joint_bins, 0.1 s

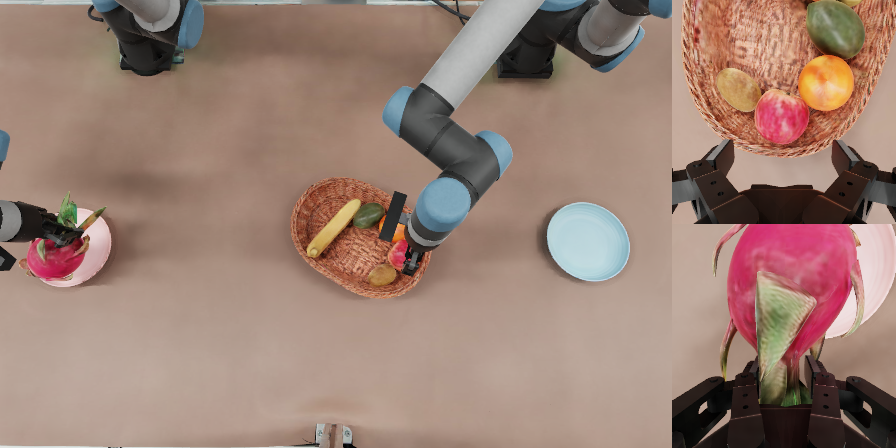R joints -198 -69 91 -98 -86 15, 572 -556 171, -21 14 -97, -56 -83 0, 35. L joints -221 -60 84 -115 -90 68, 593 187 154, -1 0 -100, -95 32 0, 85. Camera 824 33 1084, -29 -1 -96, -3 100 -1

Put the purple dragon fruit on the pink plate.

128 128 128 128 128 128 1 128 128 128 128 128 128 255
